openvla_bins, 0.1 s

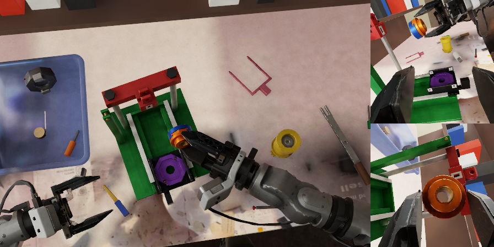R 2 34 736, -88 -44 19, 9 -54 -84, 44. L -148 126 728, 93 -36 11, 36 93 -1, 57. Camera 899, 0 -27 -96

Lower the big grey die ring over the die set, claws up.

126 127 132 108 135 128 1 125 130 130 118 123 120 179
